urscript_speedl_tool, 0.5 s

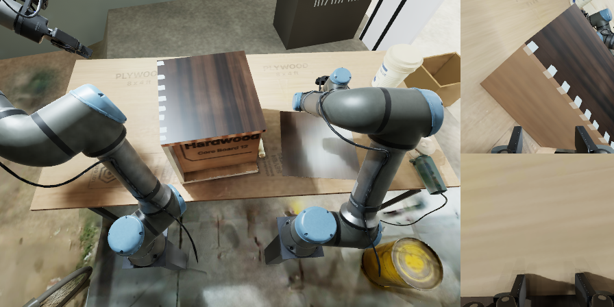R 446 1003 809, 1 97 25, 100 0 -5, 49. L -458 533 658, 73 68 5, 60 -59 -54, 53. Camera 1014, 0 88 48, 100 0 0

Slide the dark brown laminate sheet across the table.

speedl(in_tool([-0.023, 0.000, -0.006, 0.00, 0.00, 0.00]), a=5) # right
rq_move(111) # right
speedl(in_tool([0.000, 0.000, 0.000, 0.00, 0.00, 0.00]), a=5) # left
rq_move(100) # left
